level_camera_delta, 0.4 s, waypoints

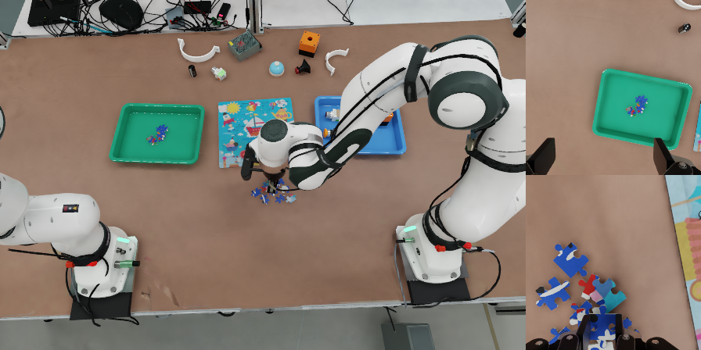R 25 1044 437, 1 100 1, 16 -1 99, 26. L -513 570 743, -4 100 0, 99 4 14, 90. Camera 1076, -1 91 41, 100 1 0

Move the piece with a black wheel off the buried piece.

R484466509499500501491
